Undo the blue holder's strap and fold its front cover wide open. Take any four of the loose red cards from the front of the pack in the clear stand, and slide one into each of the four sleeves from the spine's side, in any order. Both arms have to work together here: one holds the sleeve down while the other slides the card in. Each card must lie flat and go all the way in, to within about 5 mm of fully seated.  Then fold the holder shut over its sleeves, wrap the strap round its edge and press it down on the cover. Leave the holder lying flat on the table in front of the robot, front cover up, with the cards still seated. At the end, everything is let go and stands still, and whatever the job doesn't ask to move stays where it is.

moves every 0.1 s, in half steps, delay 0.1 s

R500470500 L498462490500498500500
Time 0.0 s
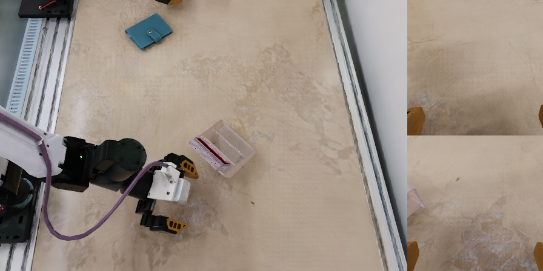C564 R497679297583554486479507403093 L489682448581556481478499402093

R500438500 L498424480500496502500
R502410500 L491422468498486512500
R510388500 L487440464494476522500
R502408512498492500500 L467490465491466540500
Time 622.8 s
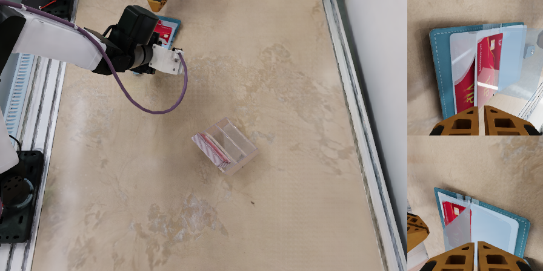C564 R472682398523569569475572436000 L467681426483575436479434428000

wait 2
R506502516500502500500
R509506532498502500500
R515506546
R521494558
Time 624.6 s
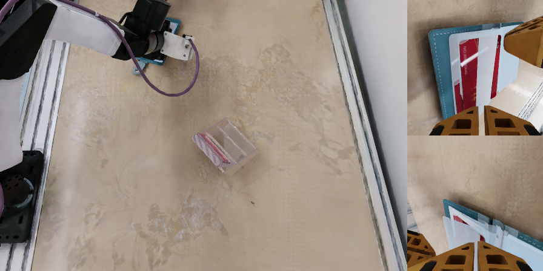C564 R477685411521568570477573436000 L467681426483575436479434428000

R504490510
R502492510
R504492510
R504492510498506498500
R504492510498506498500
R504492510498506500500
R504492510498506500500
R502492510498506500500
R504492510498506500500
R504492510498506498500
R502492510498506498500
R504492510498506500500
R504492510498506500500
R502492510498506500500
R504492510498506500500
R502492510498506500500
R502492510498506498500
R504492510
R504492510498506500500
R504492510498506500500
R504492510498506500500
R502492510498506500500
R502492510498506500500
R504492508
R504492508
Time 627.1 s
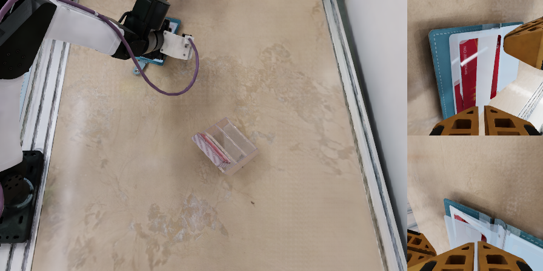C564 R476685411521568570477573436000 L467681426483575436479434428000

R504492506
R504494506
R504494506 L496500480
R504494506 L493502462498498498500
R504494506 L493516458498498500500
R504494506 L497528458
R504494506 L509536470
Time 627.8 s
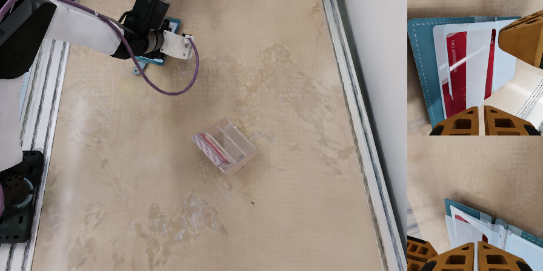C564 R476685412521568570476573436000 L464682423481575436480433428000

R502496504 L510538480
R502498502 L514530484
L512532486
L508536488
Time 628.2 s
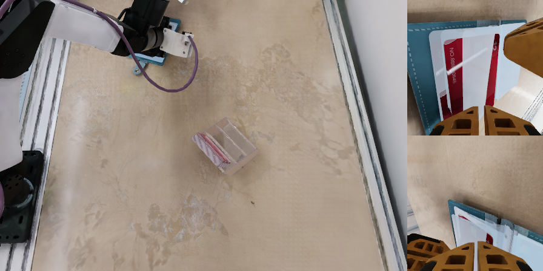C564 R477684412523568569476573436000 L465684422484575436480434428000

L504536488
L504538490
L504536490
L504538490
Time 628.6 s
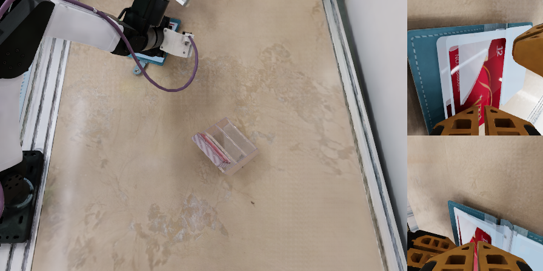C564 R477684412523569569475573436000 L465687422484575436480434428000

L502532490
L502528490
L502524492
L502522494
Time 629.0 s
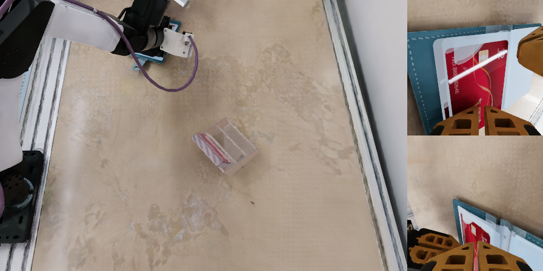C564 R477684412523569569475573436000 L465688421484575435479434428000

L502522494
L502522494
L502522494
L502522494
L502522496
L504522498
L504522502506502500500
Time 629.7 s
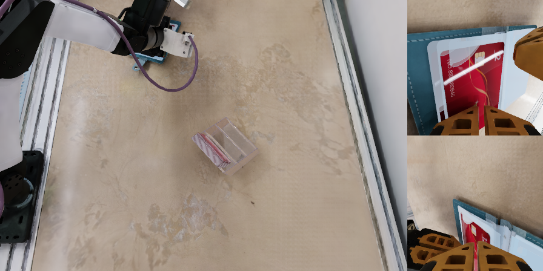C564 R477684412523569569475573436000 L465687420484572433481431430000

L504522504508504500500
L504522504510504500500
L504522504510504500500
L504522506510504498500
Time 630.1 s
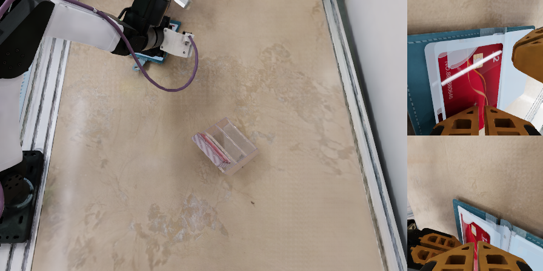C564 R477684412523569569475573436000 L465687420484572432481430431000

L504522506510504498500
R494480490500498500514 L504522506510504498500
R488458480498496502508 L502522506510504498500
R487436468496492500511 L504522506510504498500
R491408462498488496500 L504522506510504498500
R489398448492474490515 L504516504510502500500
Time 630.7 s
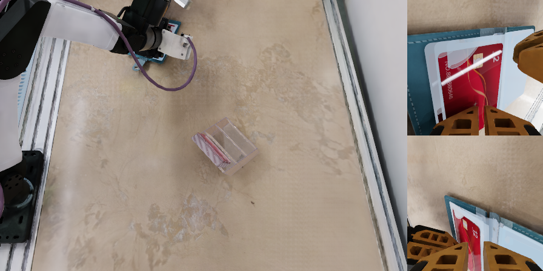C564 R475683410521572566474569433012 L465687420484572432481430431000

R489408432482464488511 L504510504510502500500
R485426418474456490517 L502508502510502500500
R478440410470450491511 L502506502510502500500
R480460402466446495511 L502506502510504500500
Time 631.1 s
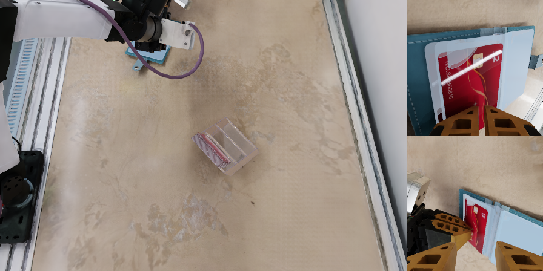C564 R477671402518577562486564424032 L465687420484571432482430431000

R486470398464446497505 L502506502510504498500
R500476396466448497500 L502508502510504498500
R506480398468450497500 L502512504510504498500
R504492412472456499500 L502514504510504498500
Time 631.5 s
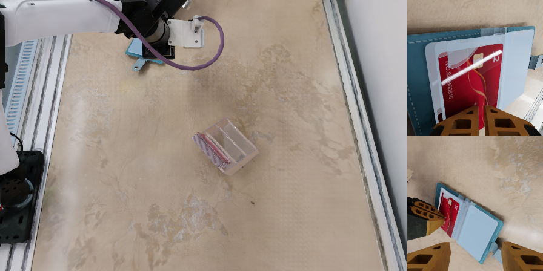C564 R480666388511586550505550413040 L465687420484571432482430431000

R506502414472458503500 L502514504510504498500
R510512410468456505500 L502514504510504498500
R509512418470462505500 L502514504510504498500
R514508412470460505500 L502514504510504498500
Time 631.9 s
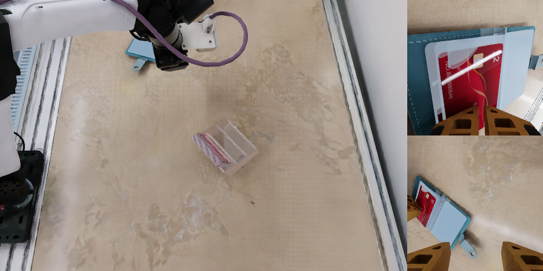C564 R486664378505591541521539410040 L465687420484571432482430431000

R514506408470460503500 L502514504510504498500
R514506414472464503500 L502514504510504498500
R516506406470462505500 L502514504510504498500
R518506404468460505500 L502514504510504498500
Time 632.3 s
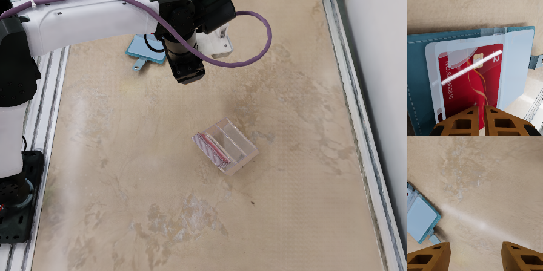C564 R492663368503595531536528411040 L465687420484571432482430431000

R514504414472464505500 L502514504510504498500
R512506408470464505500 L502514504510504498500
R512504404468462507500 L502514504510504498500
R512502414470466507500 L502514504510504498500
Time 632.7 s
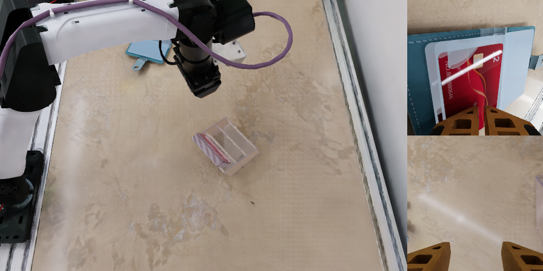C564 R499662357502598519549516414040 L465687420484571432482430431000

R514506410468464507500 L502514504510504498500
R508506410466462507500 L502514504510504498500
R503506420470466509500 L502514504510504498500
R499510426478476510500 L502514504510504498500
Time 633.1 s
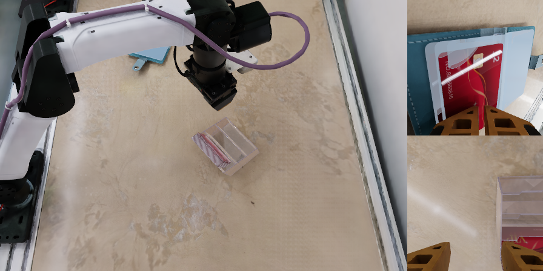C564 R505662347503600506562503422040 L465687420484571432482430431000

R497512434486484510500 L502514504510504498500
R495514440492490510500 L502514504510504498500
R493514454494492510500 L502514504510504498500
R487514460496494510500 L502514504510504498500
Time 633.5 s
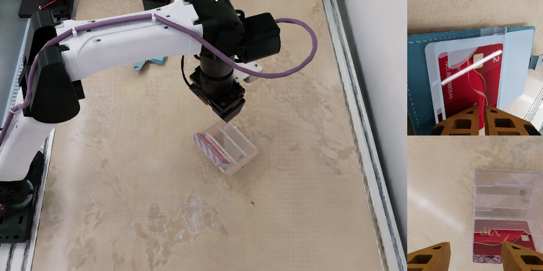C564 R508662340504600501567498426040 L465687420484571432482430431000

R485514466496494510500 L502514504510504498500
R483516464496496510500 L502514504510504498500
R485512464498498508500 L502514504510504498500
R487510464498498508500 L502514504510504498500
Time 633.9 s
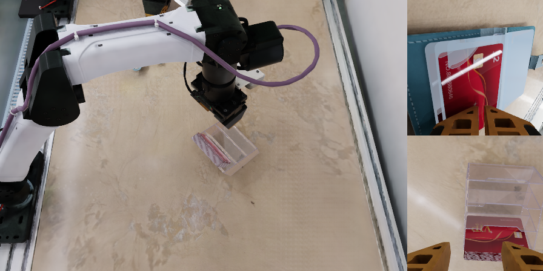C564 R509663337503600500568498427040 L465687420484571432482430431000

R489504472 L502514504510504498500
R488500478 L502514504510504498500
R482502486500498506500 L502514504510504498500
R480502490502498508500 L502514504510504498500
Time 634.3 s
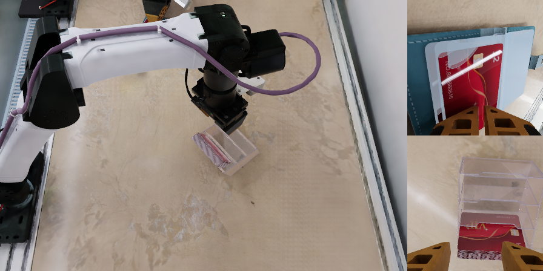C564 R509664335502600500568498426040 L465687420484571432482430431000

R480502490502498508500 L502514504510504498500
R480502490502498508500 L502514504510504498500
R480502490502498508500 L502514504510504498500
R480502490502498508500 L502514504510504498500
R482500492502498506500 L502514504510504498500
R486496494 L502514504510504498500
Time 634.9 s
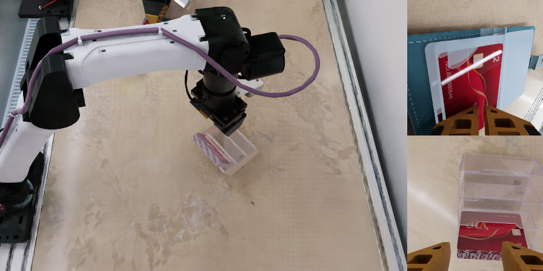C564 R508665334500600499568499427040 L465687420484571432482430431000

R490490498 L502514504510504498500
R492488500 L502514504510504498500
R492486500 L502514504510504498500
R492486500 L502514504510504498500
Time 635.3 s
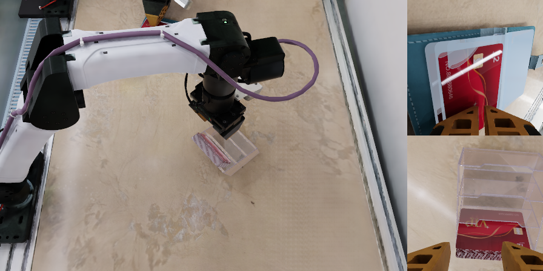C564 R507666333499600499568500427040 L465687420484571432482430431000

R494486502 L502514504510504498500
R494486502 L502514504510504498500
R494484502 L502514504510504498500
R494484502 L502514504510504498500
R494484502 L502514504510504498500
R494484500 L502514504510504498500
R494484502 L502514504510504498500
R494486502 L502514504510504498500
R494486502 L502514504510504498500
R494486502 L502514504510504498500
R494484502 L502514504510504498500
R496484502 L502514504510504498500
R496486502 L502514504510504498500
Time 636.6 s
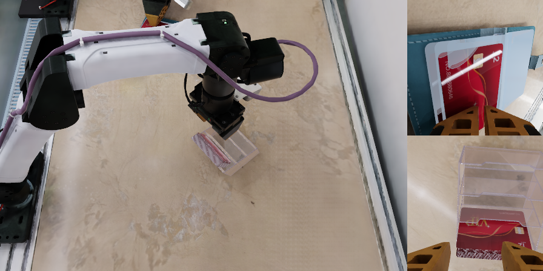C564 R507666333499600499569500427040 L465687420484571432482430431000

R496488502 L502514504510504498500
R496490502 L502514504510504498500
R496490502 L502514504510504498500
R494504498502504498500 L502514504510504498500
R492520496502506498500 L502514504510504498500
R496516498502506496500 L502514504510504498500
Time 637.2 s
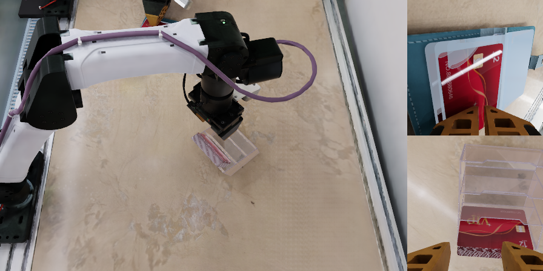C564 R506667333498600498568501427040 L465687420484571432482430431000

R506516500504506492500 L502514504510504498500
R510512502504506490500 L502514504510504498500
R508510500504506490500 L502514504510504498500
R510508500504506490500 L502514504510504498500
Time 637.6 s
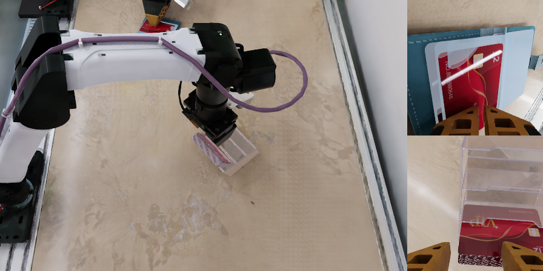C564 R503671332496600498568501427040 L465687420484571432482430431000

R510506500504504492500 L502514504510504498500
R510502500504504492500 L502514504510504498500
R508502500504502492500 L502514504510504498500
R504502500504502494500 L502514504510504498500
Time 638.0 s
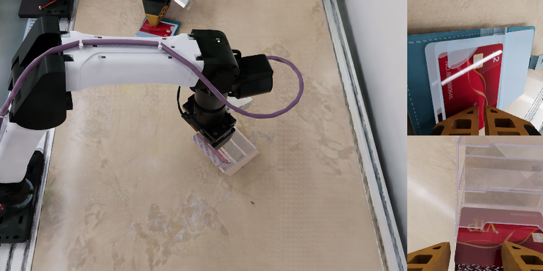C564 R503674331497600498568501427040 L465687420484571432482430431000

R504500500504502494500 L502514504510504498500
R506498502504502494500 L502514504510504498500
R506496502504500494500 L502514504510504498500
R506494504502502496500 L502514504510504498500
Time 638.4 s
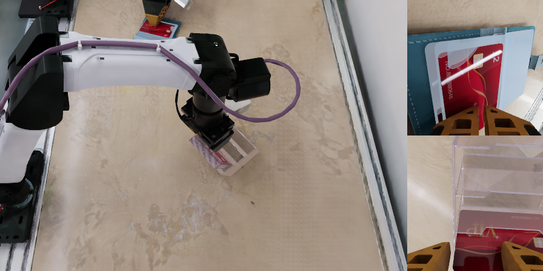C564 R503675330498600499568500426040 L465687420484571432482430431000

R504494504 L502514504510504498500
R504494504 L502514504510504498500
R504494504 L502514504510504498500
R504494504 L502514504510504498500
R504494504 L502514504510504498500
R502494504 L502514504510504498500
R502494504 L502514504510504498500
R500496504 L502514504510504498500
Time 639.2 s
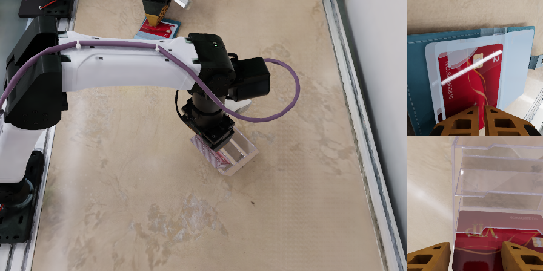C564 R503675330499600499568500426040 L465687420484571432482430431000

L502514504510504498500
L502514504510504498500
L502514504510504498500
L502514504510504498500
L502514504510504498500
R500498502502502502500 L502514504510504498500
L502514504510504498500
R500500502500502502495 L502514504510504498500
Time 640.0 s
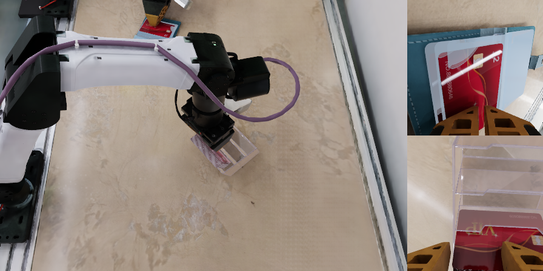C564 R503675331500600499567500426040 L465687420484571432482430431000

R500500502500502502495 L502514504510504498500
R500498502500498502492 L502514504510504498500
R500500500500494502495 L502514504510504498500
R500500500500492502490 L502514504510504498500
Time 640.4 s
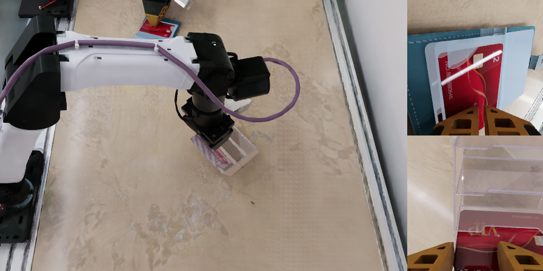C564 R503675331500600500567500426032 L465687420484571432482430431000

R500500500500490502493 L502514504510504498500
R500498500500486502488 L502514504510504498500
R500500500500482502491 L502514504510504498500
R500500500500484502495 L502514504510504498500
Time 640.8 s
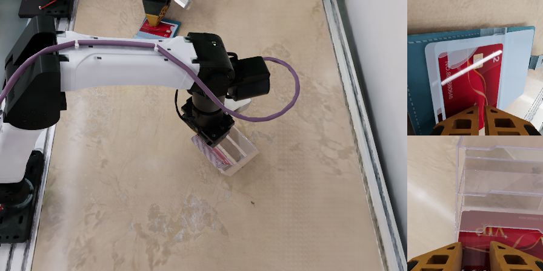C564 R503675331499600500569500427018 L465687420484571432482430431000

R500500500500488502500 L502514504510504498500
R500500500500490502500 L502514504510504498500
R500498500498492502500 L502514504510504498500
R500500500498492502500 L502514504510504498500
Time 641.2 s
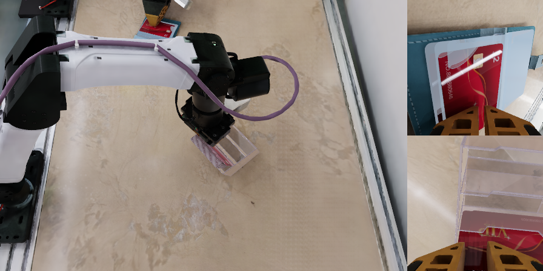C564 R503675331499600500571500430016 L465687420484571432482430431000

R500500500500494502500 L502514504510504498500
R500500498500494502500 L502514504510504498500
R500500498498494502500 L502514504510504498500
R500488502498494502500 L502514504510504498500
R502478504498494504500 L502514504510504498500
R504462494498494504500 L502514504510504498500
R504450482498494504500 L502514504510504498500
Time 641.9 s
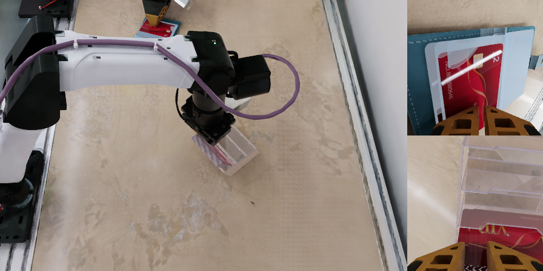C564 R504673331500600500571500430016 L465687420484571432482430431000

R498456476500500508500 L502514504510504498500
R493460472502506510500 L502514504510504498500
R496474474508520508500 L502514504510504498500
R500488480514532504500 L502514504510504498500
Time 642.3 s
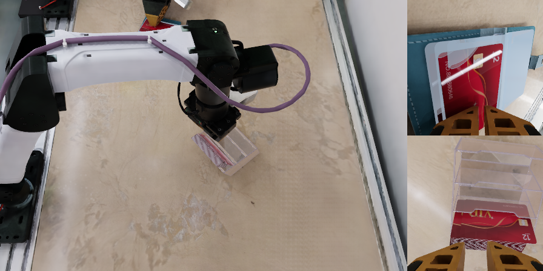C564 R506665329502600502570500428016 L465687420484571432482430431000

R502498484518542504500 L502514504510504498500
R502498486520550502500 L502514504510504498500
R506500488520552502500 L502514504510504498500
R510500490520554500500 L502514504510504498500
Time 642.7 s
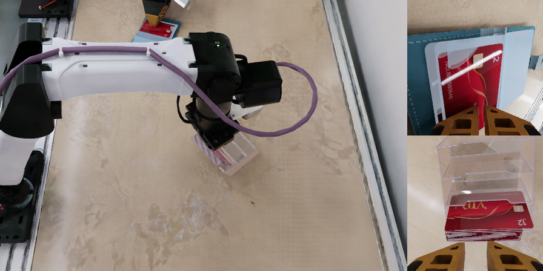C564 R505665325501600508554507416016 L465687420484571432482430431000

R514502492522554498500 L502514504510504498500
R514502492522554498500 L502514504510504498500
R516500492522554496500 L502514504510504498500
R520498492522554496500 L502514504510504498500
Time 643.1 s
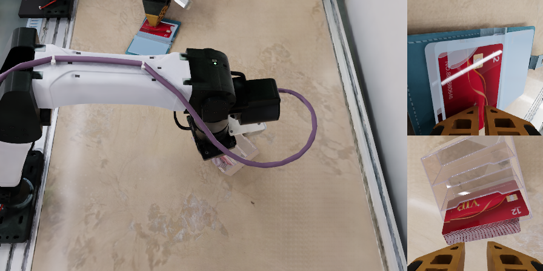C564 R505665323503599516530515406016 L465687420484571432482430431000

R520498492522554496500 L502514504510504498500
R522500490522554496500 L502514504510504498500
R520500490522554496500 L502514504510504498500
R522500488522554496500 L502514504510504498500
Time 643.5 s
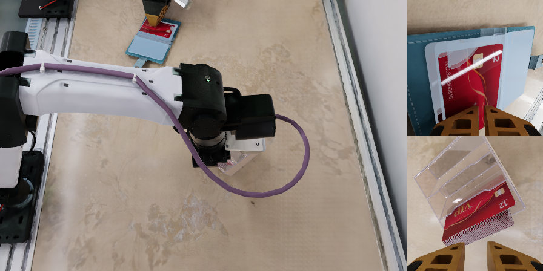C564 R506666320508597523504523403016 L465687420484571432482430431000

R524498490522554496500 L502514504510504498500
R526496488522554494500 L502514504510504498500
R526496488520554494500 L502514504510504498500
R524496488520554494500 L502514504510504498500
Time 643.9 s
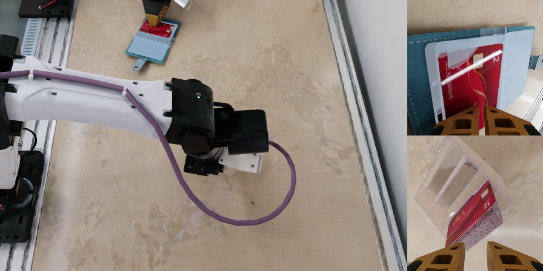C564 R506667318514595529478531408016 L465687420484571432482430431000

R526496488520554494500 L502514504510504498500
R528498487522554494500 L502514504510504498500
R530496485522556494500 L502514504510504498500
R530496485522556494500 L502514504510504498500
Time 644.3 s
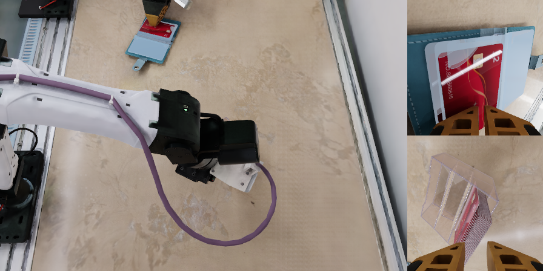C564 R507667315522592531455538419016 L465687420484571432482430431000

R530496485520554492500 L502514504510504498500
R530494485520554492500 L502514504510504498500
R530500489514540492500 L502514504510504498500
R532506493510526494500 L502514504510504498500
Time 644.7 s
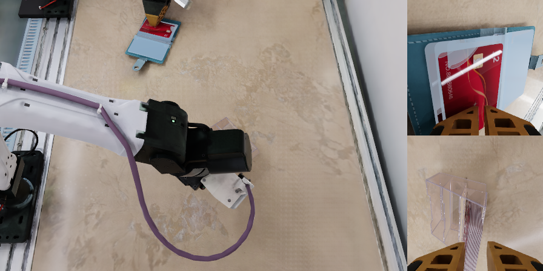C564 R508668313530590532435544437016 L465687420484571432482430431000

R530510497504516494500 L502514504510504498500
R526516498502510496500 L502514504510504498500
R520522498500506498500 L502514504510504498500
R518520498 L502514504510504498500
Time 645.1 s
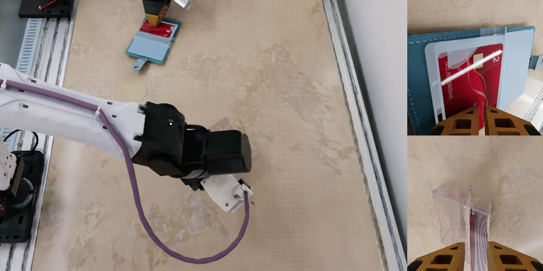C564 R510668313534588532431547445016 L465687420484571432482430431000

R516520498 L502514504510504498500
R514516496 L502514504510504498500
R512512496 L502514504510504498500
R512512496 L502514504510504498500
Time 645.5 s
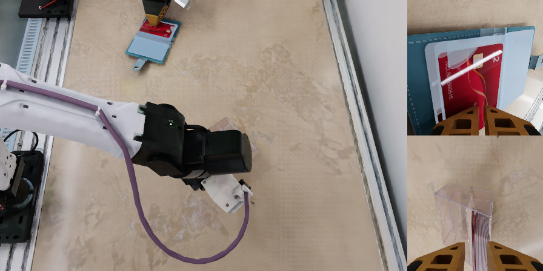C564 R510668313535588532431547446016 L465687420484571432482430431000

R512512496 L502514504510504498500
R512512496 L502514504510504498500
R512512496 L502514504510504498500
R512512496 L502514504510504498500
R512512496 L502514504510504498500
R510510496 L502514504510504498500
R510504496 L502514504510504498500
R508496498 L502514504510504498500
